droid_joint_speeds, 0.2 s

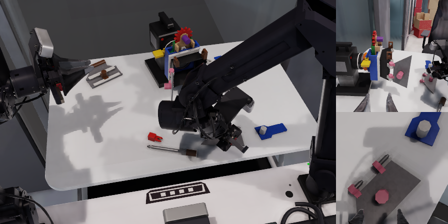R joints 63 102 53 -55 32 125, 184 -146 50, 33 -44 -83, -85 -52 -6, 28. L joints 5 79 28 38 77 16, 297 153 218, 28 -96 -6, -96 -28 1, 19. Camera -271 78 698, 64 -12 -76, -19 -98 0

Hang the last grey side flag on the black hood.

[-0.12, 0.08, -0.17, 0.32, 0.03, -0.14, 0.68, 0.00, 0.00, 0.00, 0.00, 0.00, 0.00, 0.79]
